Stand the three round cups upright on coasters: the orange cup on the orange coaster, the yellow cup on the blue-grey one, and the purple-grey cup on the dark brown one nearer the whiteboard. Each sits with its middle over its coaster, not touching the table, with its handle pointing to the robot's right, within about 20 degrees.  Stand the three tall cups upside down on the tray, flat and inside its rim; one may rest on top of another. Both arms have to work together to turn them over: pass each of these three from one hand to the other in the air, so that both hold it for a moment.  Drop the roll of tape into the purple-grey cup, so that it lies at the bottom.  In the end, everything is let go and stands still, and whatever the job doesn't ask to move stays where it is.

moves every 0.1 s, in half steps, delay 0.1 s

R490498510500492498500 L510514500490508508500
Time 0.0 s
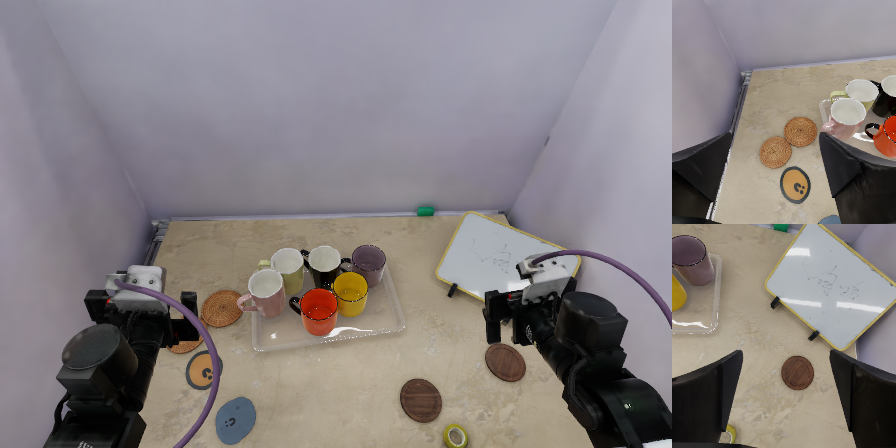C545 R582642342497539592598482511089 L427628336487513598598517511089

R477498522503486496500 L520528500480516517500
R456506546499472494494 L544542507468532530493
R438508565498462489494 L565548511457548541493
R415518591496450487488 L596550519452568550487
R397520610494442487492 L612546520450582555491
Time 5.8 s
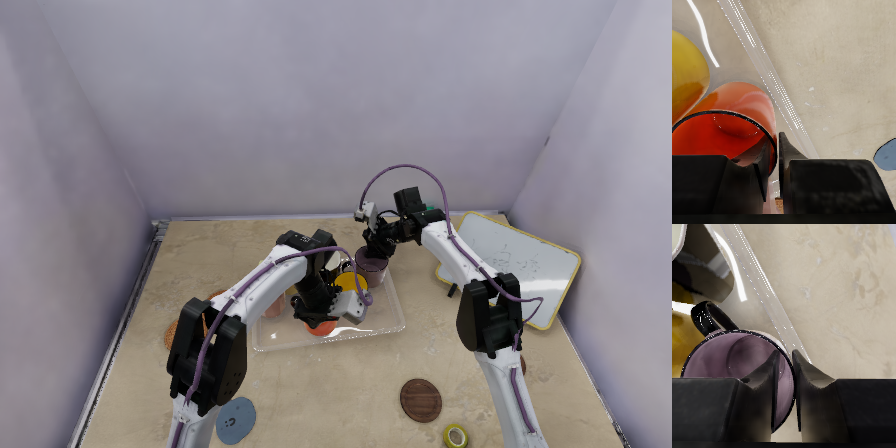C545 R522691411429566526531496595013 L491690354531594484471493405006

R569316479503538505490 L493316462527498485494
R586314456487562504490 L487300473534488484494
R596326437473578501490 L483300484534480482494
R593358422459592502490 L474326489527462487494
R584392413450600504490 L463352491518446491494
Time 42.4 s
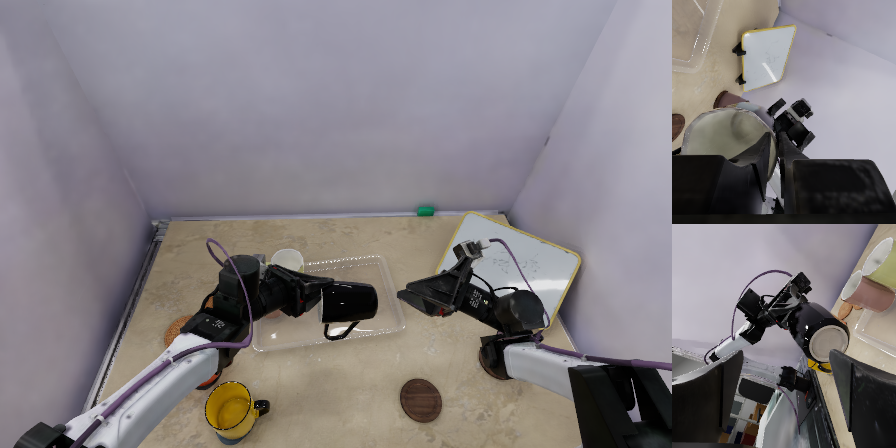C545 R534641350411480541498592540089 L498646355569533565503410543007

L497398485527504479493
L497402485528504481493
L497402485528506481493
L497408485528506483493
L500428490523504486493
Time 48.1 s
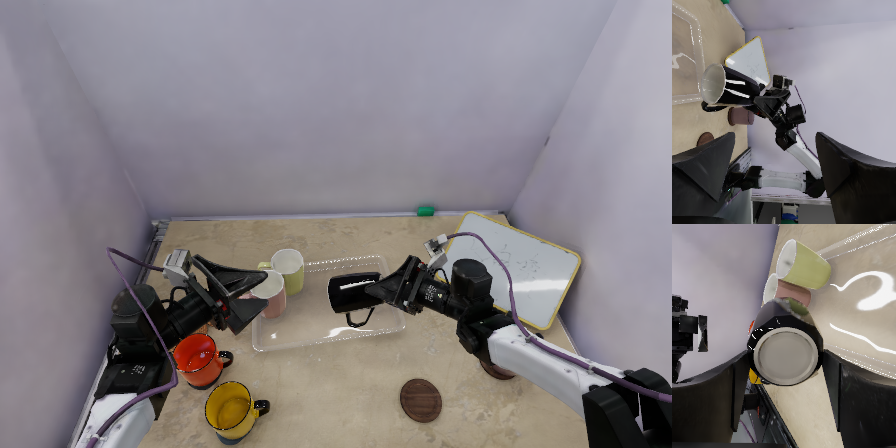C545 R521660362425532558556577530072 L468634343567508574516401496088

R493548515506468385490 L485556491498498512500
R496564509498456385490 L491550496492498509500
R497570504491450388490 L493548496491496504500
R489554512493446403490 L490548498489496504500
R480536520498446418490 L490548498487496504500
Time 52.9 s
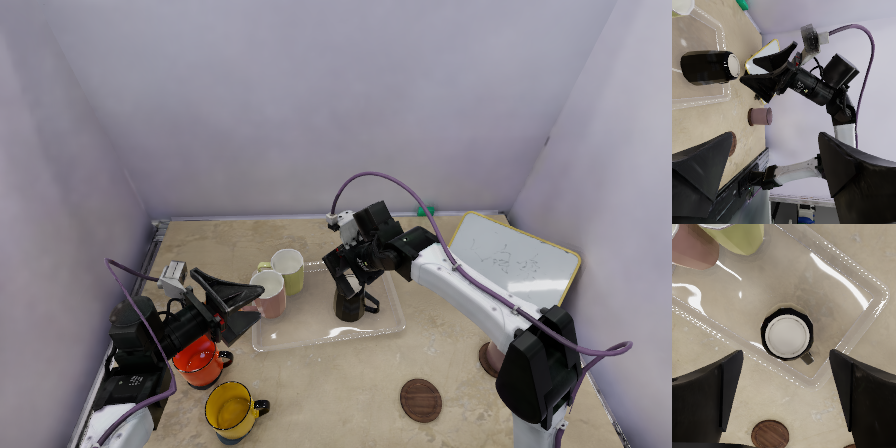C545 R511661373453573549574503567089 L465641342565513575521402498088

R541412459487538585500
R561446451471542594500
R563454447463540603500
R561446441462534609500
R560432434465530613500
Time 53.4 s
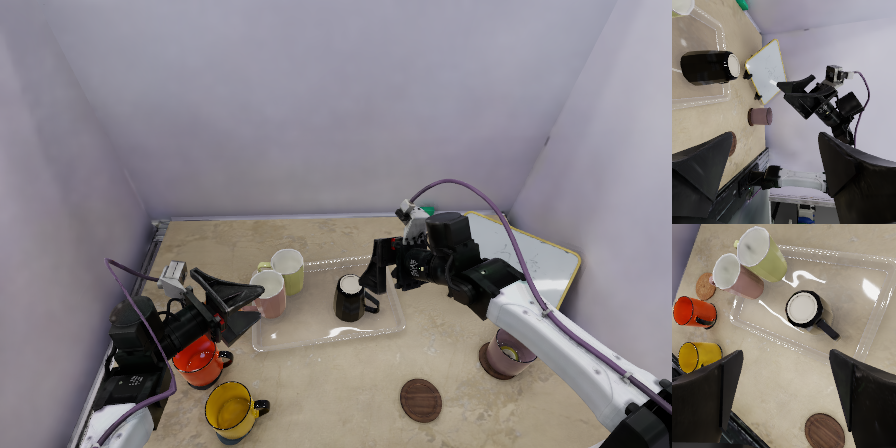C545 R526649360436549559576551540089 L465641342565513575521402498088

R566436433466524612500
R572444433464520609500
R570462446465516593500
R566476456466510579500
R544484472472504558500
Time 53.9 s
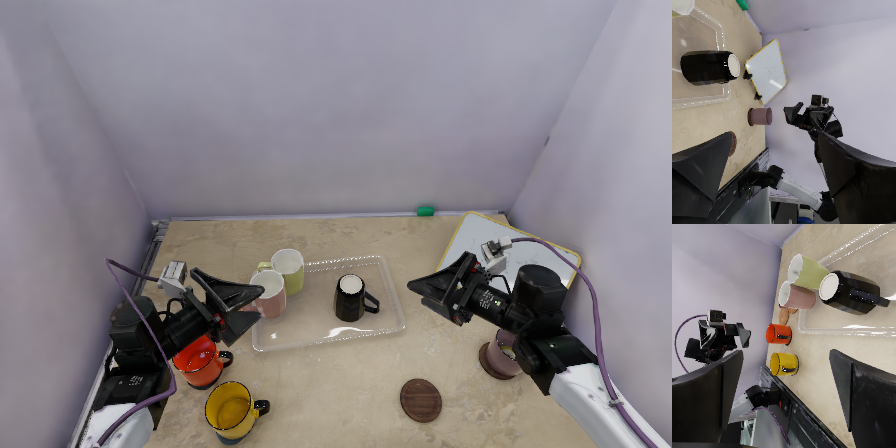C545 R543641347429518568536592514089 L465641342565513575521402498088

R530494483480502541500
R511498494485498524500
R502504500489496512500
R501508506493498507500
R502512509493498503500
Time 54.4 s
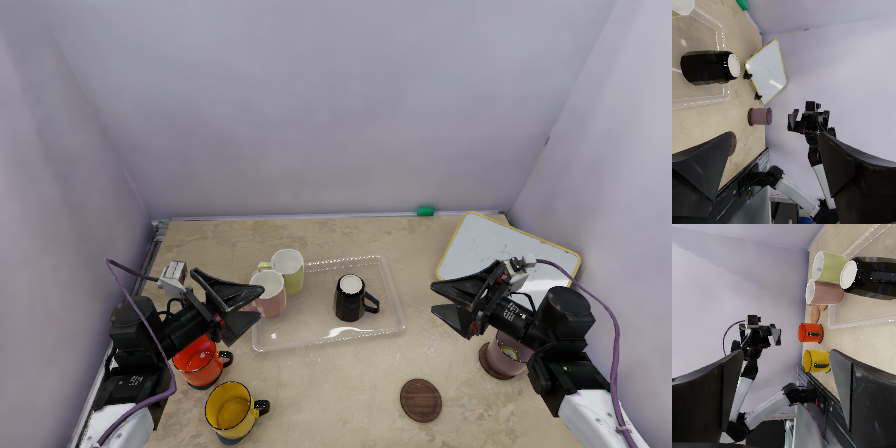C545 R547639344427510568520598507089 L465641342565513575521402498088

R504514511
R504516511
R504516513
R502514511
R501508506
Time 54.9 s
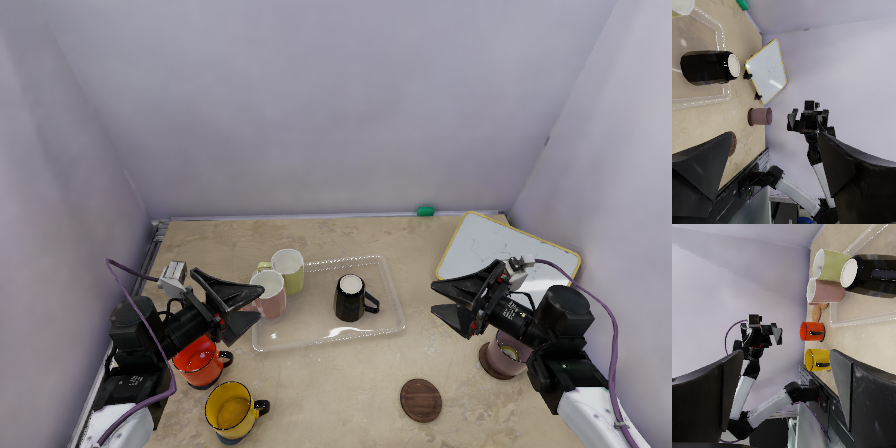C545 R547640345427511567519598505089 L465641342565513575521402498088

hold
hold
hold
L498514512502498513500
L496528522504496523500
L501546547505498546491
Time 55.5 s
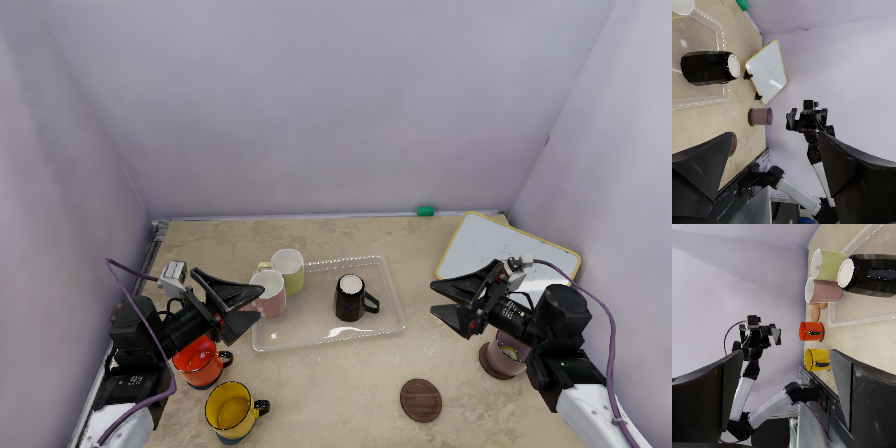C545 R547640345427511567519598505089 L465641343564513575524403496088

L508566563504502564491
L520578585503510586483
L522586596505516601489
L522590598505526611482
L516594593504532617489
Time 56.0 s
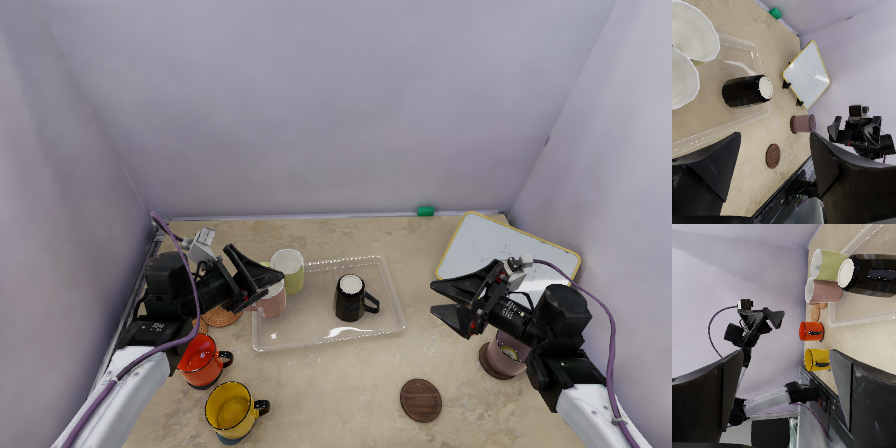C545 R547640345427511567519598505089 L471647361560535572562423487067

L510596584501540620483
L506594575497546620490
L507586571496550613483
L507578567494552605490
L506580552491544586489
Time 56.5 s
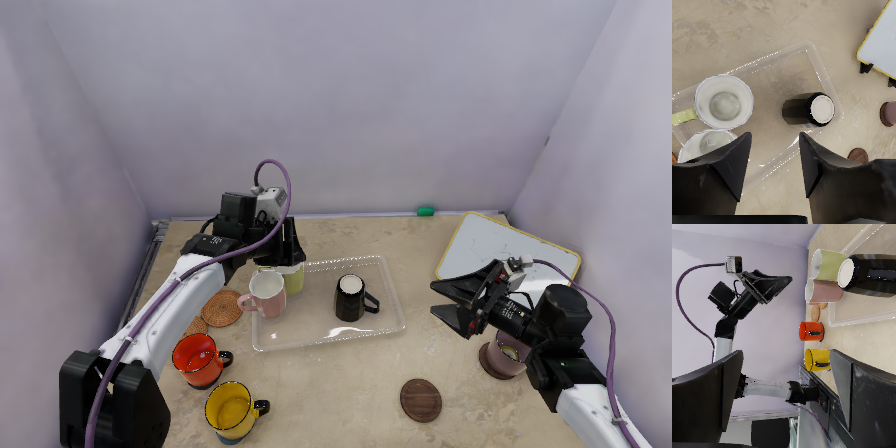C545 R547640345427511567519598505089 L479656384545564562589474462041

L504582540486538571495
L492582509482524549500
L485572491481516535500
L480552476483508523500
L486528477489506516500
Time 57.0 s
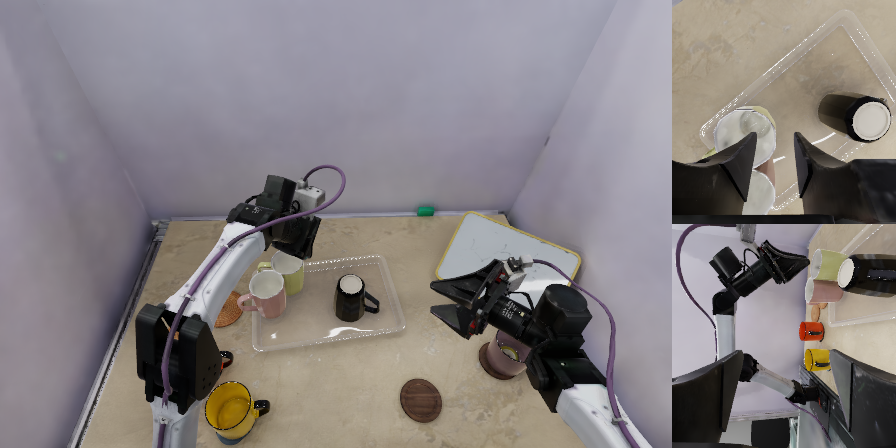C545 R547640345427511567519598505089 L481667391534578553586496449037

L491516484492504511500
L495514485492504509500
L495516485493502507500
L495520485491502506500
L497522485491502506500
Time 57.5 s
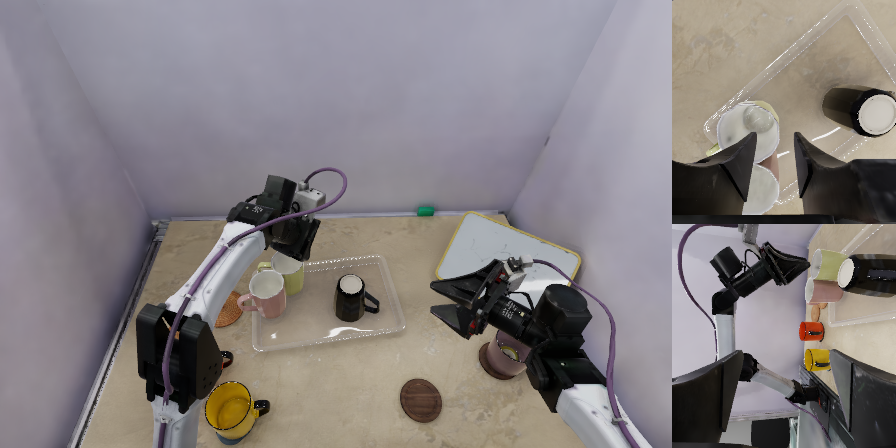C545 R547640345427511567519598505089 L480666391533579552586498449037

L498518487493502505500
L502512492
hold
hold
hold
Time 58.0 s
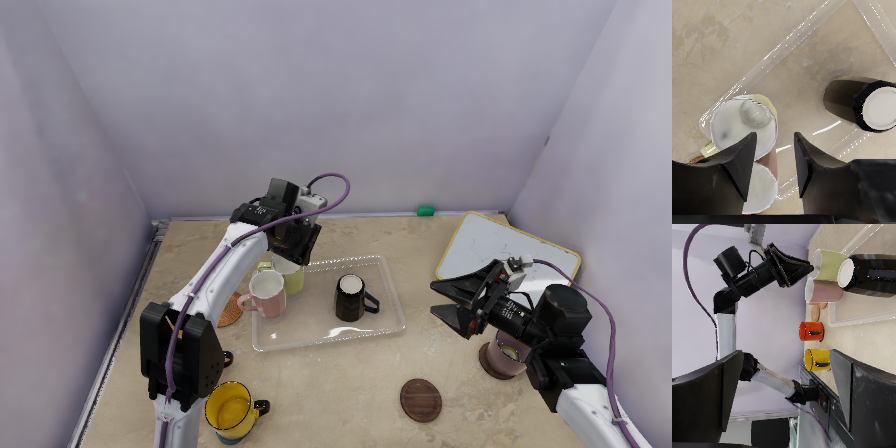C545 R547640345427511567519598505089 L480669389531581549585499448037

hold
R493472513517508509500 L498508500498500500500
R488446528529516518500 L498516500
R457462530529514530500 L498542500491500502500
R430496525519508540500 L498566500487500504500
R431528521503504537500 L498582502485500505500
R449530519498504532500 L496590499483498505500
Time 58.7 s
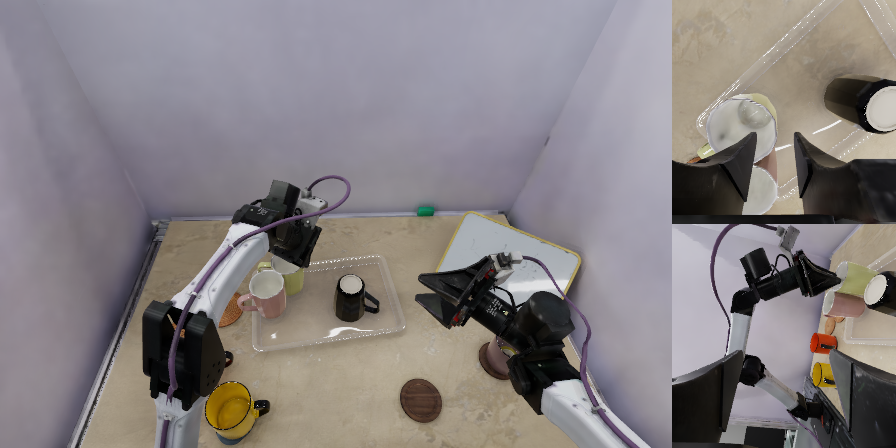C545 R536640348426496567508598515089 L480674389530584546585498448037

R483500515502508523500 L496574499487498504500
R500482508507510518500 L498554502491498502500
R504484501504508513500 L499530506
R502496498500506508500 L500518508
R502506498495504507500 L500512508
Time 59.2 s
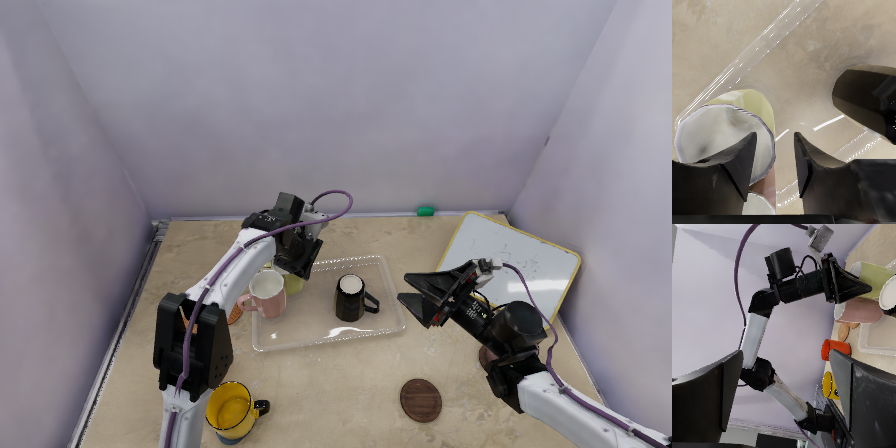C545 R534639351429487569501598519089 L480683388528587540585496448037

R502512498493502505500 L500512508
R502510498493502503500 L501512506500500500463
R500506498 L499512506500500500463
L499508504500500500476
L498506500498498500494
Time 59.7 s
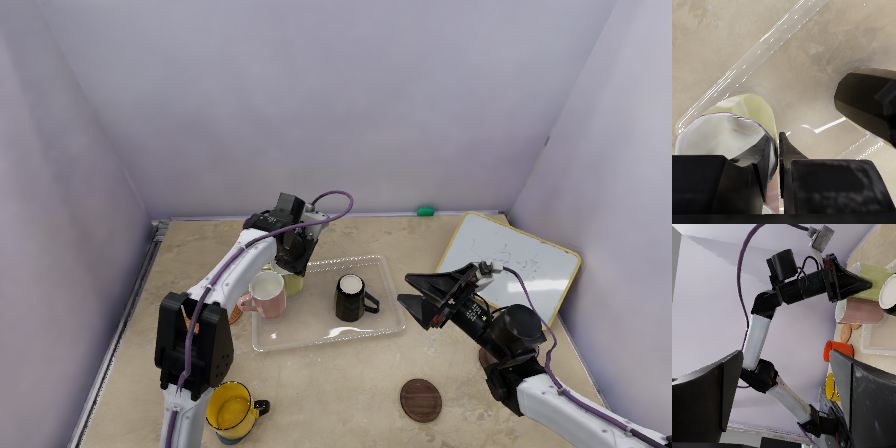C545 R534640351430487570499599517089 L480684389528587541585497448006

L499500496494498501494
L499496494489498502494
L509436516505500497494
L517378538522500492494
L516330534538498485494
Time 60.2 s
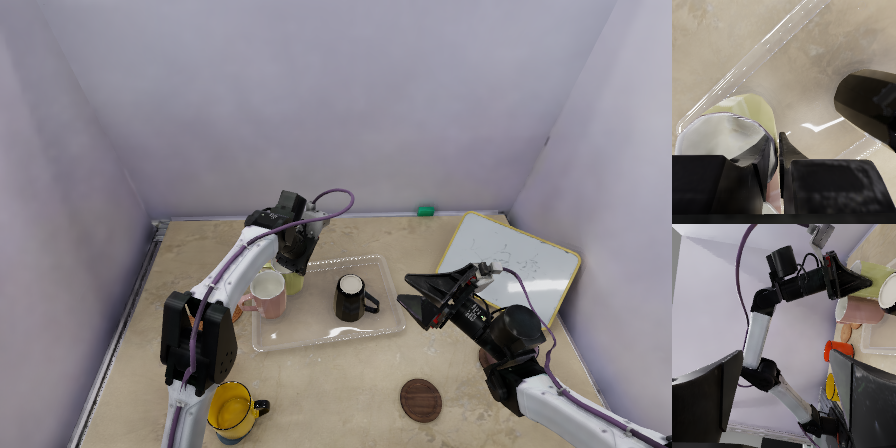C545 R534640351430487570499599516089 L481683391528588539585496448006

L513290525551498479494
L515254507559494471494
L518210500569490459494
L525198487567482438494
L532208472562476423494
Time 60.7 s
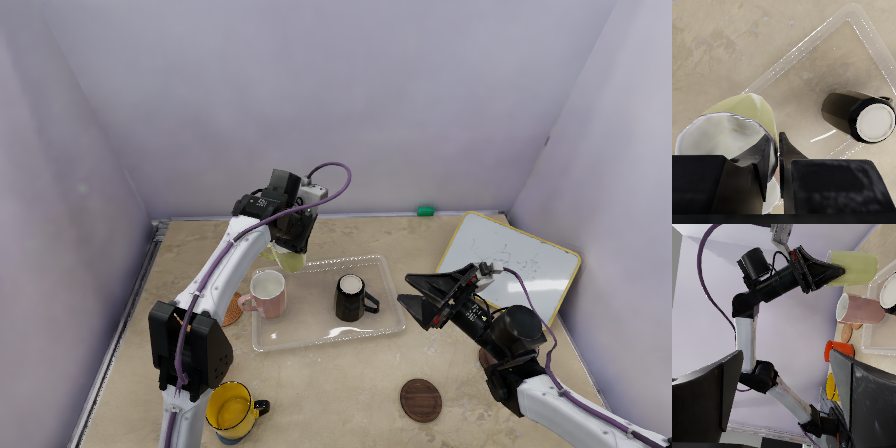C545 R534640350430487570499599517089 L482657393534574558588496452006

L538268452539470406494
L540326443517468393494
L541374435498470385494
L541392435487472379494
L540388432484476377494
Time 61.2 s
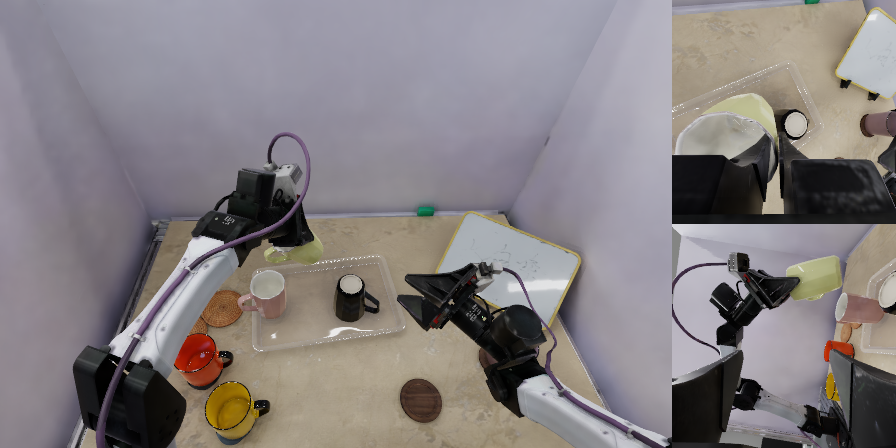C545 R534640350430488570499599516089 L488644380551556566584452476006

L542370431482480374494
L543356425480486374494
L544350421478492373494
L541364416473498380494
L537380414467504388494
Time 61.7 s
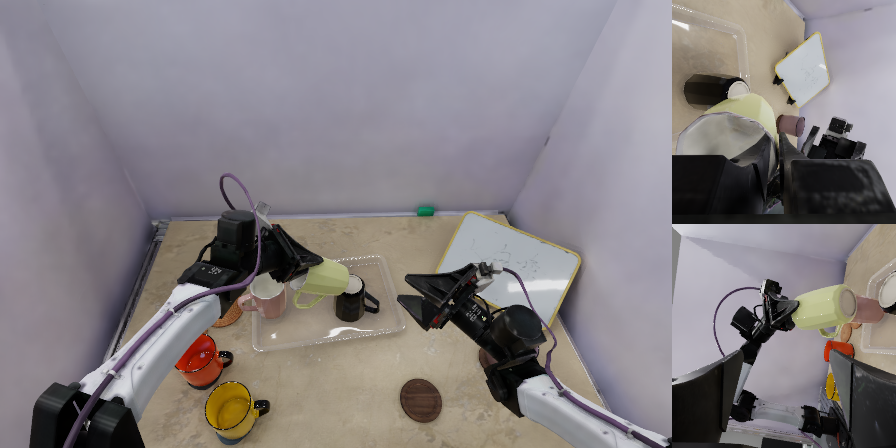C545 R534640350430488570499599516089 L493644366567539563540409513006

L532392423472508405494
L528398430475512418494
L523396445490512437494
L517396454501512451494
L511396465513512466494
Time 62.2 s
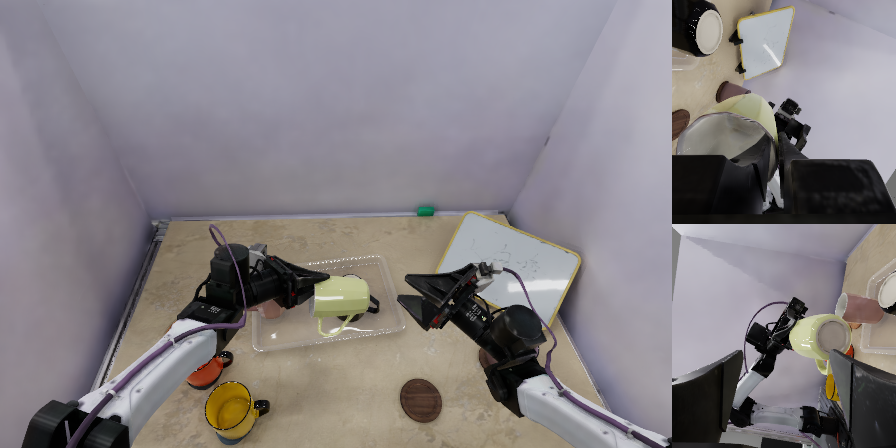C545 R534640350430488570499599516089 L497646357578528556503409541006

L508398469520510473494
L507404473522510480494
L505410474524510482494
L505414474523510484494
L505414474523510486494
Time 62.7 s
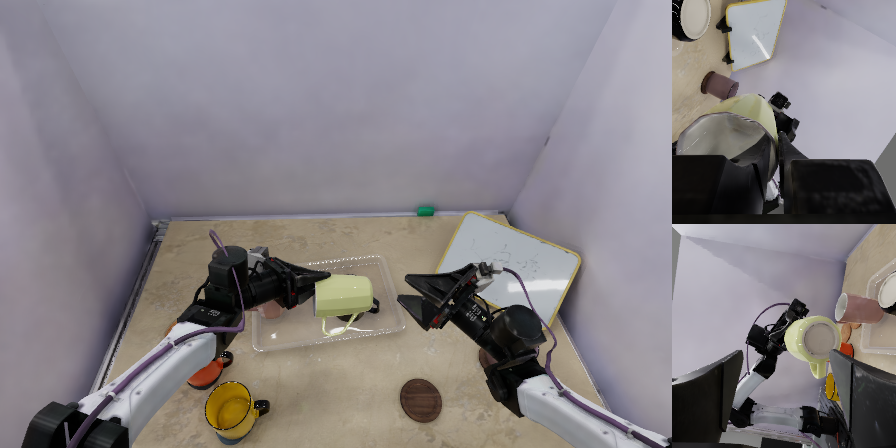C545 R534640350430488570499599516089 L497643356580524555498409542006

L505422476523508488494
L503438484518506489494
L503464494511502494494
L503488505
L500502508
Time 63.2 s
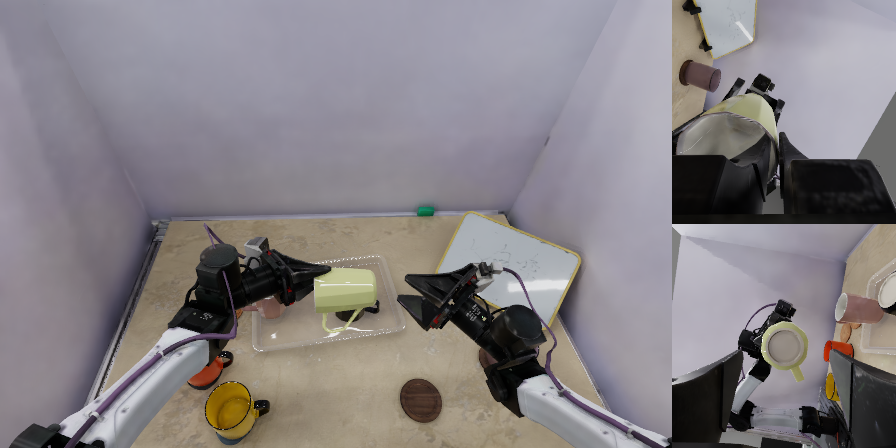C545 R534640350430488570499599516089 L498632352584513553494406533006

L500504508
L500504508
L500504508
L500504508
L500504510
L498504508
L498506508
L499510504
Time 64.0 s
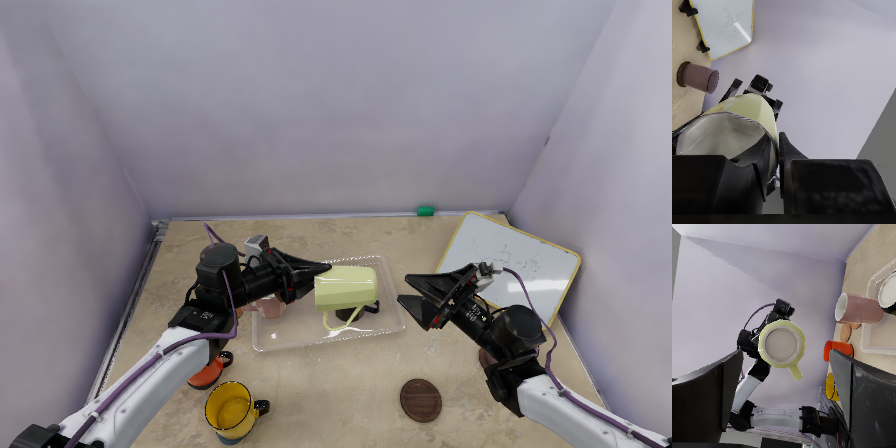C545 R534640350430488570499599516089 L498631353583513554494406532006

L500512502
L500508502
L500504500
hold
hold
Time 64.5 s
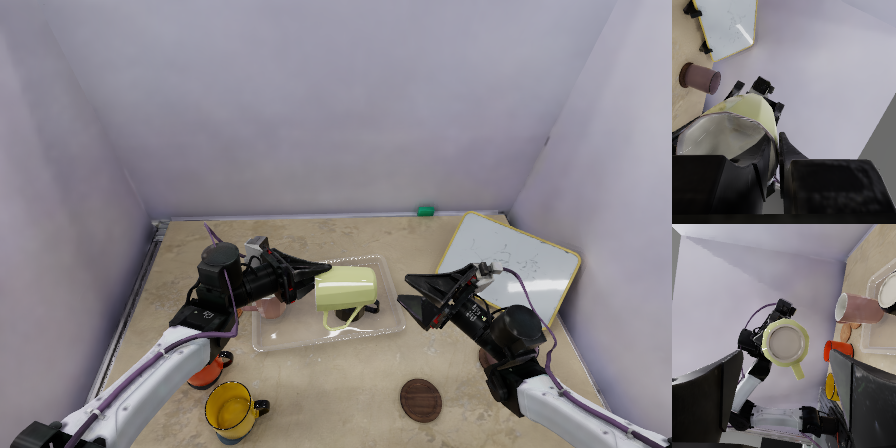C545 R534640350430488570499599516089 L498633354583514554494406534006

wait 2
R496498501
R489498504
R473496503498498500500
R456494506
R437494510
R426494516498504498500
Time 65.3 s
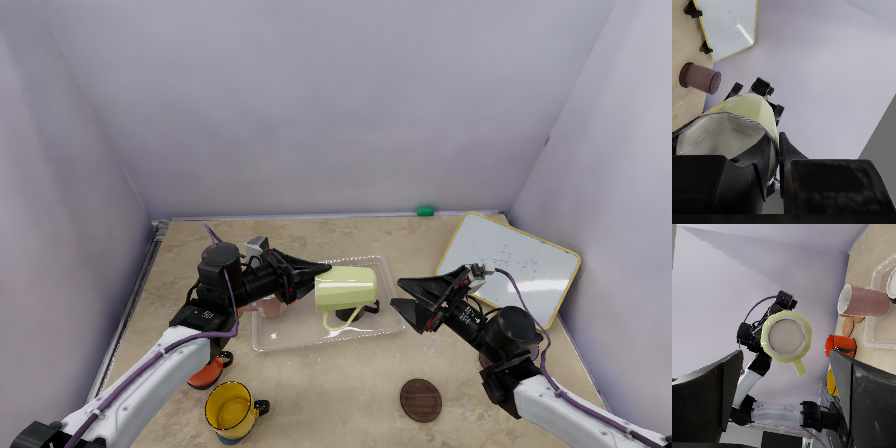C545 R528640348426488567499599516089 L498633354583514554494406534006

R429494521500508498500
R437494522500512498500
R456494526500514500500
R468492526500514500500
R484490528502514502500
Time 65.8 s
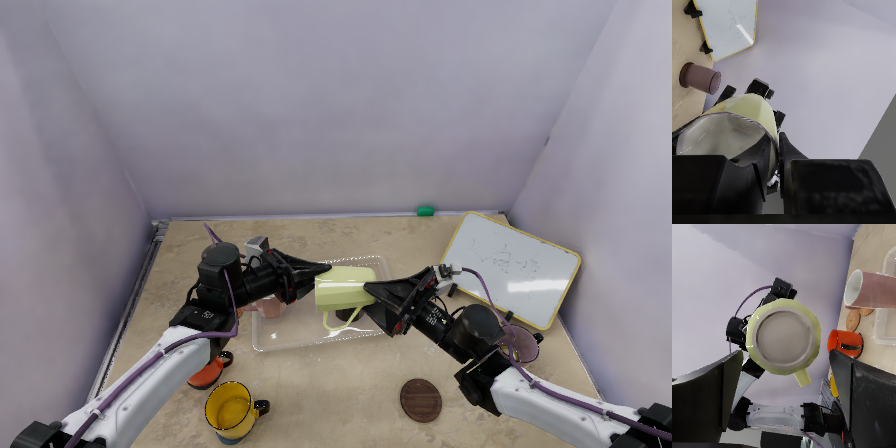C545 R514641347425490566500599515089 L498633354583514554494406534006

R493488525502512502500
R498490522502510502460
R500486518502508502460
R498486518502508500460
R498492518500508500460 L500496498
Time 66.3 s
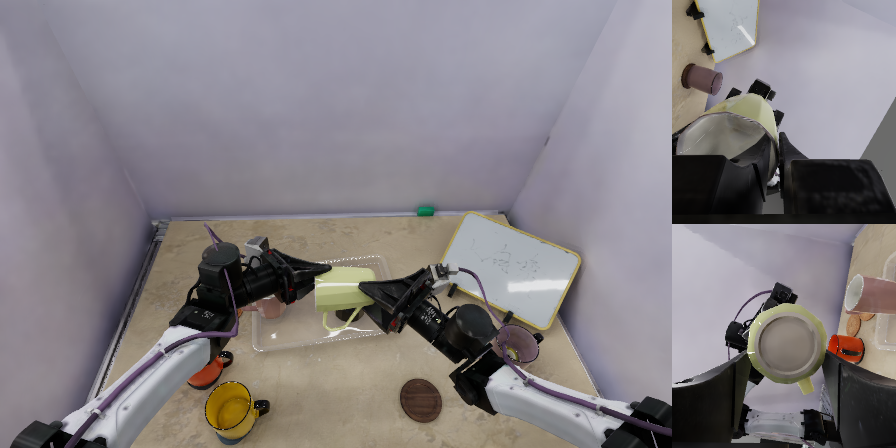C545 R513641348427489567500599516071 L498633354583515554495406534006

R499492516500508500460
R501494515500506500460 L503498496
R502494511 L503498494
R502496509 L505500493
R503498507 L506500491
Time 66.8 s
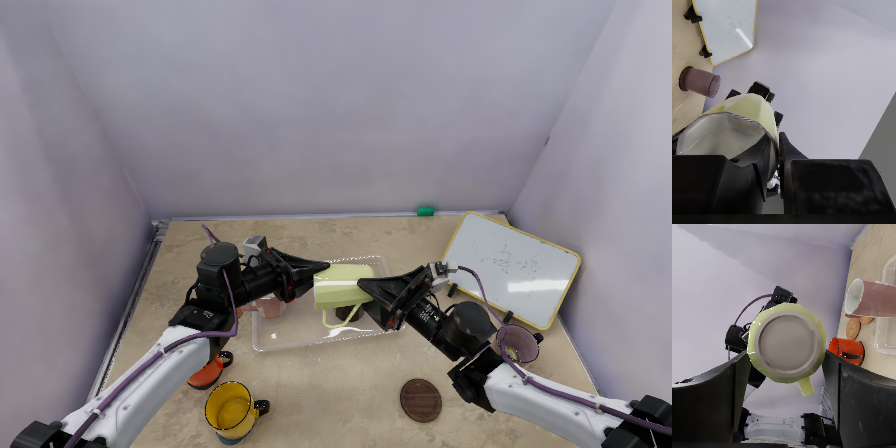C545 R513640349428490569501599516071 L497632355582514556493406534006

R503498505 L506502491
R503500505 L506502491
R503500505 L506502491
L506502491
L504502491
L504502491
L504502491
L504502491
L504502493500504500531
L504502493500504500531
L503502494500504500527
R498486491506496503490 L492504509
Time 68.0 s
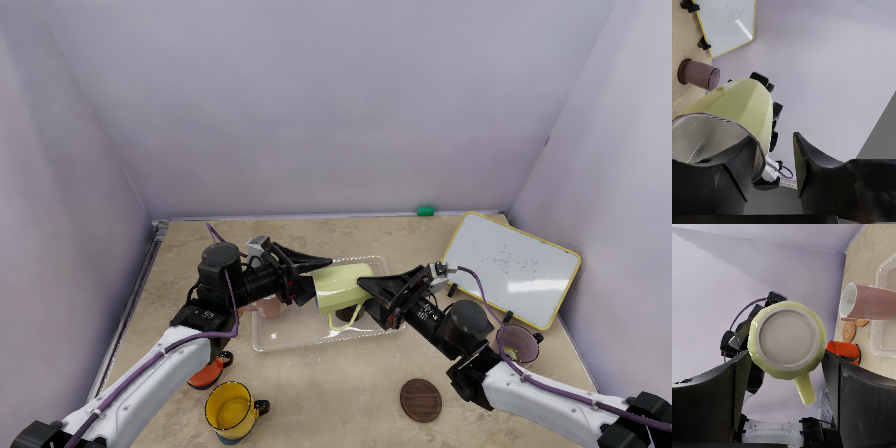C545 R513642351430492571502599513071 L499632352585513551495406533037

R507486483506492501490 L477502504500496502500
R517486477506488499490 L466500495502500502500
R537500489508492489490 L429504500503494505500
R557516501508496479490 L393510507506488509500
R540526514516496460490 L370534529516472523500
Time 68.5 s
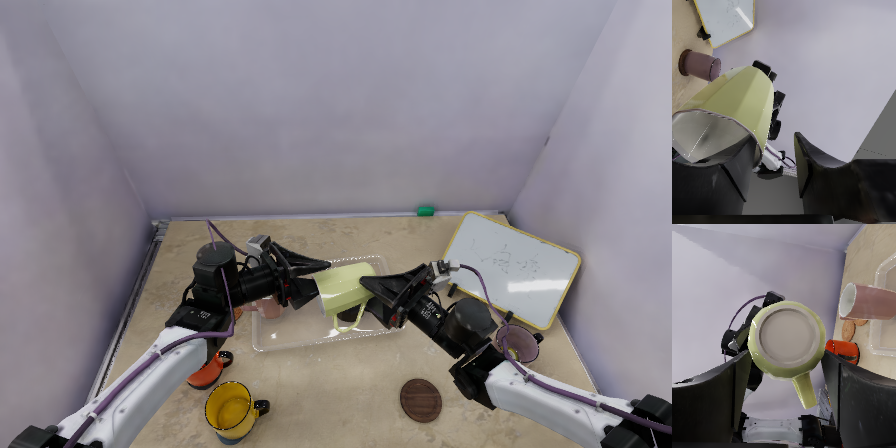C545 R517641352429492570504599516071 L494630350587511549496405529037

R511538518522492441490 L369558544523460537500
R463522521535478425490 L391592556529454561500
R433490530549466416490 L405618567532450578500
R419480541559456410490 L407628580534448596500
R415488540562450404490 L398628584538448609500
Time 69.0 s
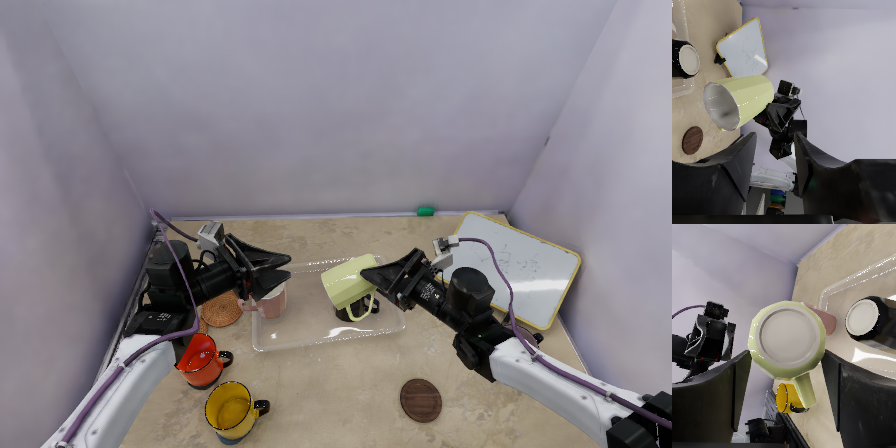C545 R515645364429513570545584531071 L477634357572516567520402502037

R417502537560444404490 L392622585537452621500
R422510536560440404490 L385610587536458629500
R422510534559432408490 L385602585528466636500
R424506532559428410490 L386604584520472638500
R422496532556426421490 L389610576510476635500
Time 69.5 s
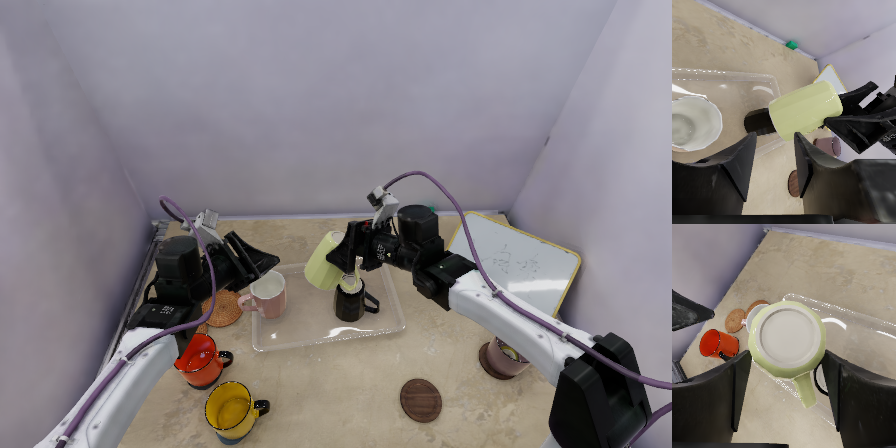C545 R500645379425536556566532568071 L465645370543532584577438484037

R425490528553426429490 L391608566503480631500
R431494521541434447490 L404612554492484613500
R438500516532442459490 L416610545485486595500
R458548494510454469490 L428602527483484568500
R472588478491464474490 L438592512481484547500
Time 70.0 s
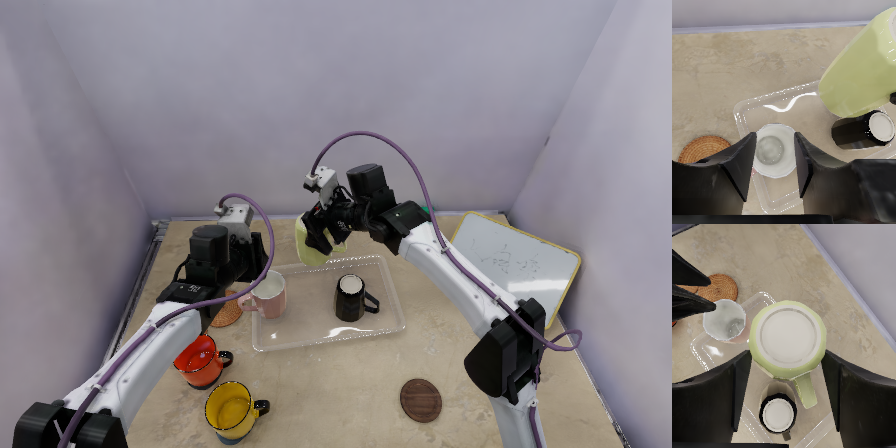C545 R488645392426550545546490588071 L457659380521546586598491482037

R480624469476474479490 L444568503484482531500
R477636473471480484490 L451552499486482522500
R468618475475482493490 L456546497486482518500
R464596477482484498490 L458544496485482513500
R463558472487484504490 L460544496485484513500
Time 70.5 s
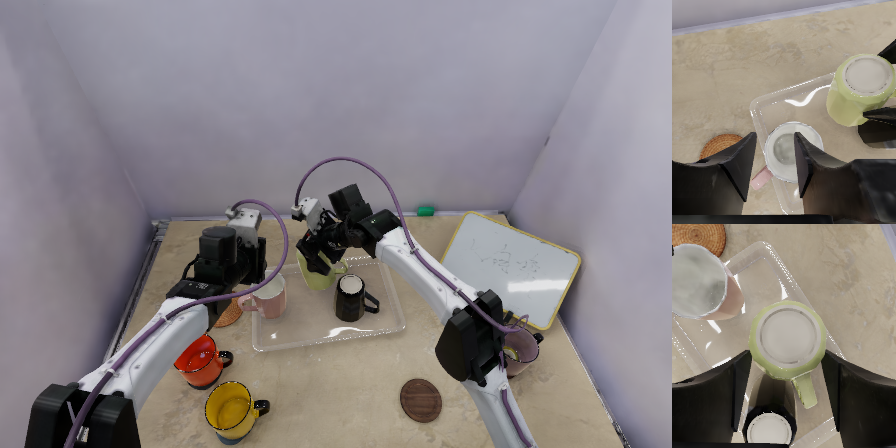C545 R488674391435569532541497591071 L455662381516549586598499482037

R463534468493486507490 L462544497486484511500
R467510473496486511490 L464538497487484512500
R472498478498488512490 L470526498492486509500
R475486481498488512490 L478510498497490506500
R478486479498488512490 L486500499500494502500
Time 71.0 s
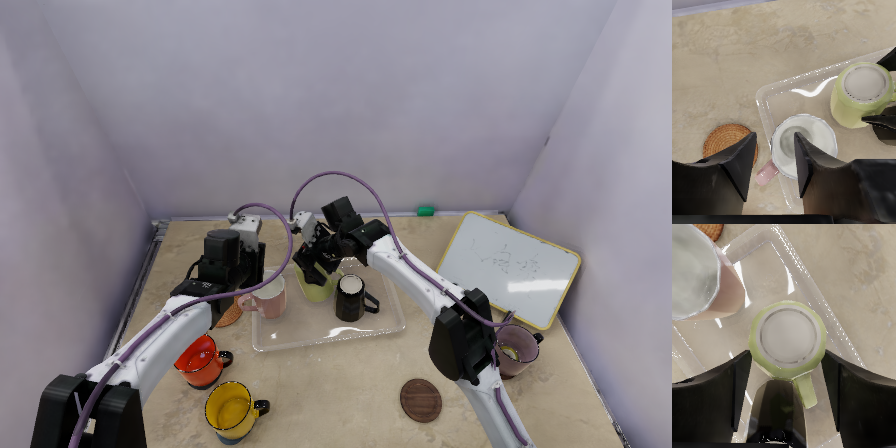C545 R486680390435570529539498592071 L452668380509555583599502487037

R478486479498488512490 L494498501
R478486479498488512490 L496498501
R480486478496490509490 L498496502
R484486477495490507490 L500496502
R488486477495492507490
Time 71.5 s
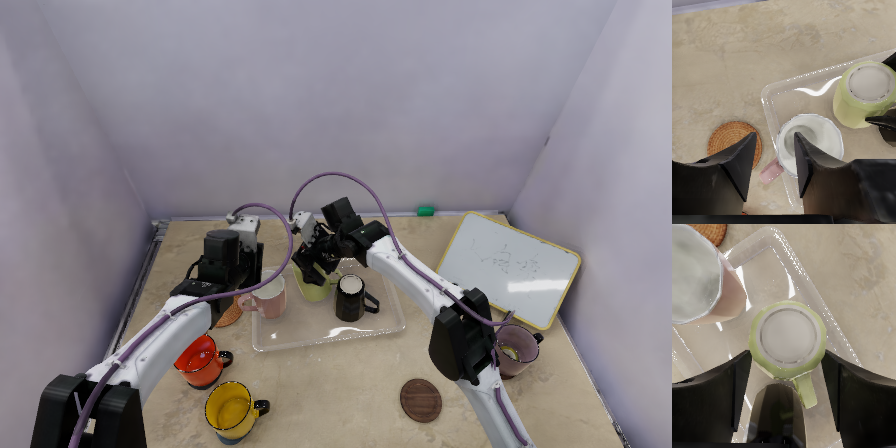C545 R484680389433569528538499593071 L451668380508555583599503489037

R490486480495492505490 L502496500
R496488487497496504490 L502496500
R500486492
R501486494
R503488496
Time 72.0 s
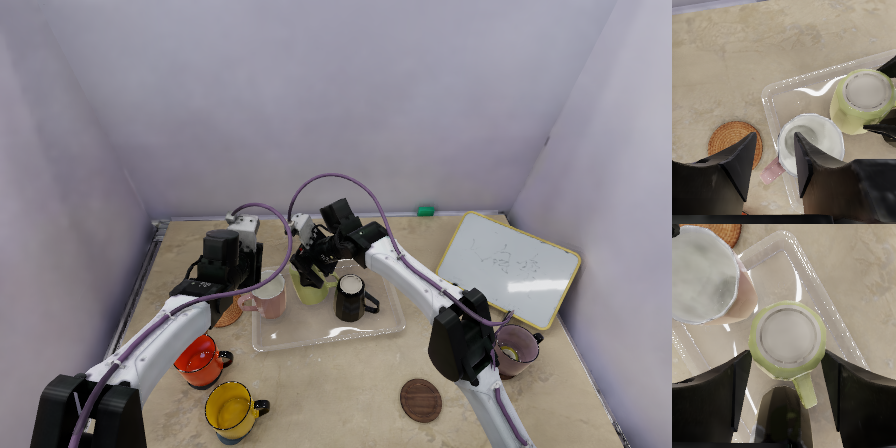C545 R483680387431568525535501594071 L451668380508555583599503489037

R503488496
R502488498
R502488498
R502488500
R502488502
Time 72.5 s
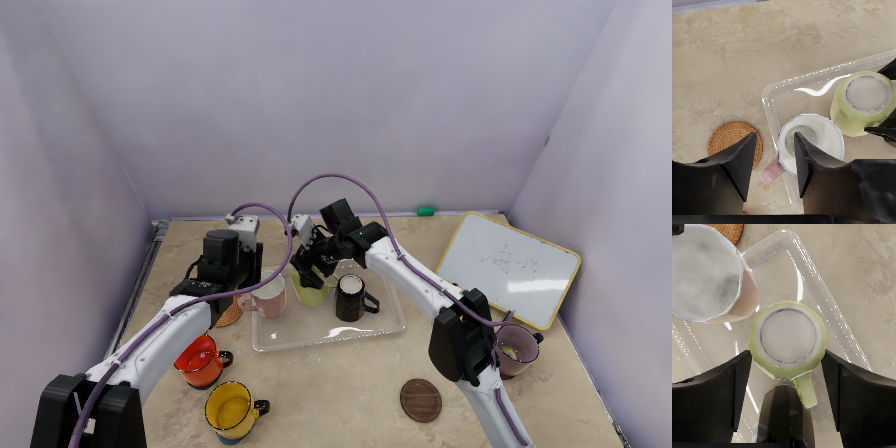C545 R483680386431568524534502594071 L451668380508555583599503489037

R501490504
R499490506
R499492506
R499494506
R499496506
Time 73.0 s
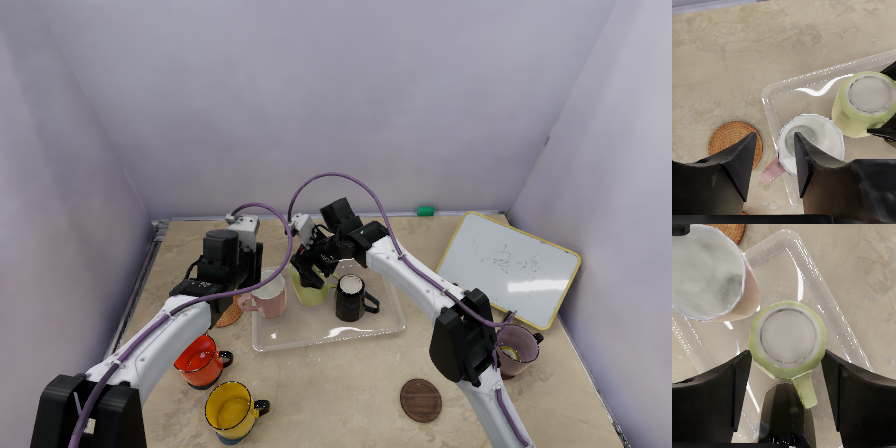C545 R483679386431568524534502594071 L451668380508555583599503489037

R499496506
R499496506
R499496506
R499496506
R499496506
R499496506
R499496504
R499496504
R499498504
R499498504
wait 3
R499502504
R496506507
R493512513
R490518518
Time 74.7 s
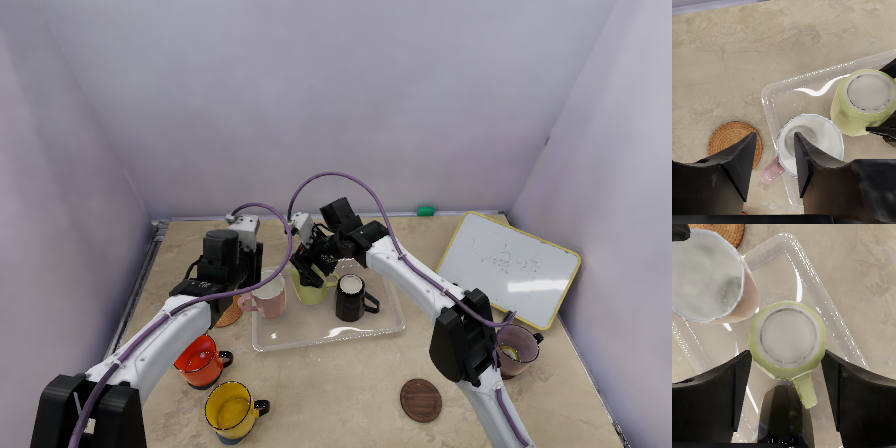C545 R483678387430567526535500594071 L451668380508555583599503489037

R502532513
R514558503493500495490
R524584492487500491490
R529580485485498491490
R529546489493498495490
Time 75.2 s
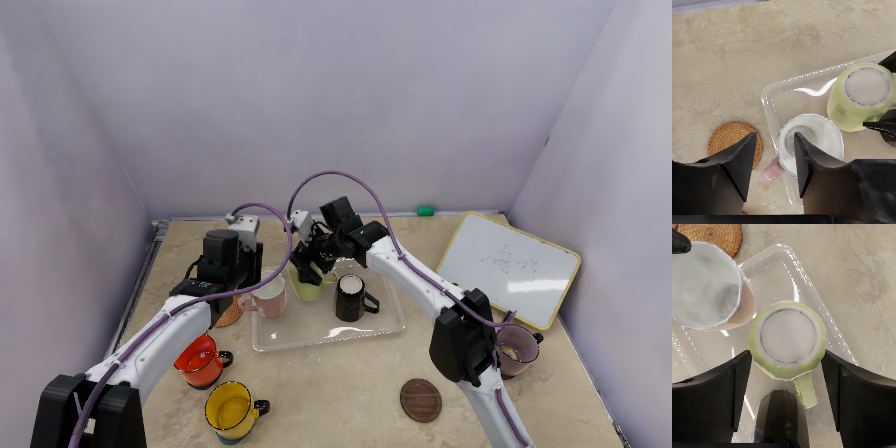C545 R483681388430567526535500594071 L451668380508555583599503489037

R500500500500500500490 L500500500
hold
hold
R500508502
R504516499
